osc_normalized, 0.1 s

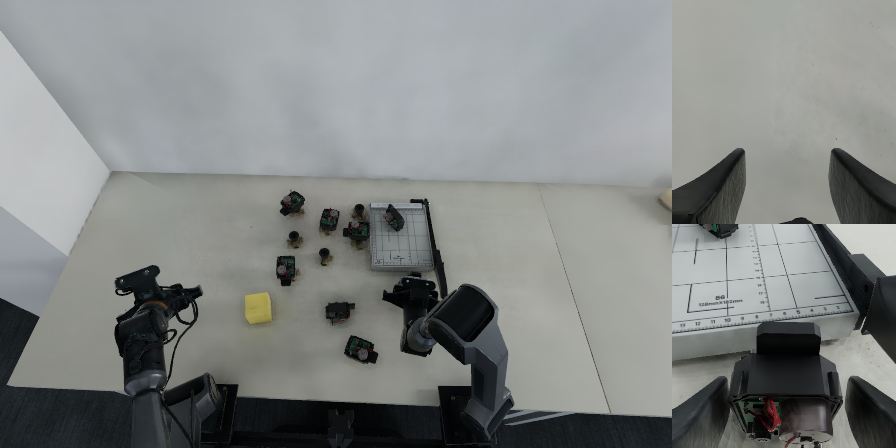R 316 -198 5, 83 -14 -54, -16 -99 1, 64. L 197 386 171, 58 28 -77, 44 -90 0, 45. Camera -94 -2 937, 54 2 -84, 4 -100 0

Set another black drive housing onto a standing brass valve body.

[0.000, 0.000, 0.000, 0.000, 0.000, 0.000, -0.27, 0.000, 0.000, 0.000, 0.000, 0.000, 0.000, 0.09]
